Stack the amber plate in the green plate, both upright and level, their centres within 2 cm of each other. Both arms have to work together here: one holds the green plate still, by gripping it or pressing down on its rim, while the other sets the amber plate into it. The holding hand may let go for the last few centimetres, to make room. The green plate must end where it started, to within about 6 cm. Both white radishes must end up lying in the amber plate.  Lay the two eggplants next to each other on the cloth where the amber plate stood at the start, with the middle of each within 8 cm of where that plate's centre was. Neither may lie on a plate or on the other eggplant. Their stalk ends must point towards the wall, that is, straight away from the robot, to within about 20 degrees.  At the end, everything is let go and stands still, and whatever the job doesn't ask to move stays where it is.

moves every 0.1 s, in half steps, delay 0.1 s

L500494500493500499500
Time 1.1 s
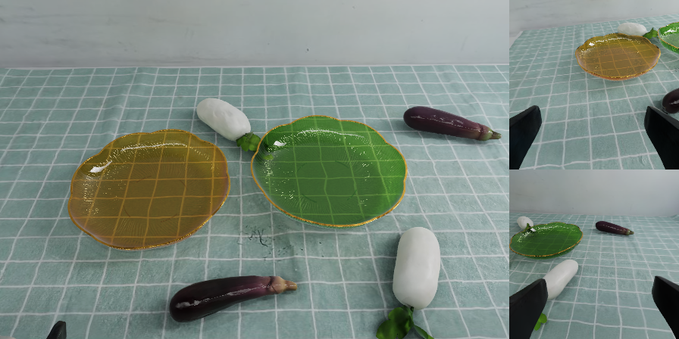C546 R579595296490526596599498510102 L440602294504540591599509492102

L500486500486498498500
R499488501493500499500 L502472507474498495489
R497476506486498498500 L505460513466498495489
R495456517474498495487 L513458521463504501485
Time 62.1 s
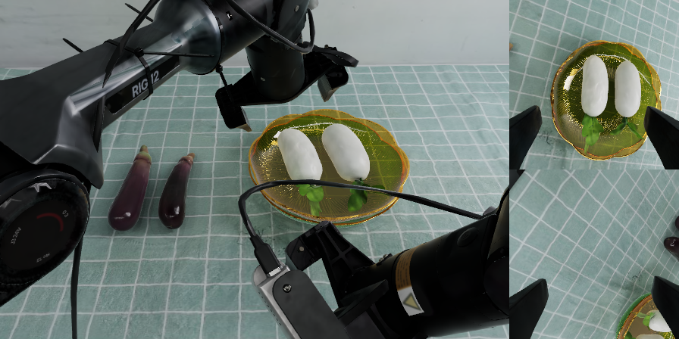C546 R515599292461589524445456571101 L511590363515588545593472523102

done
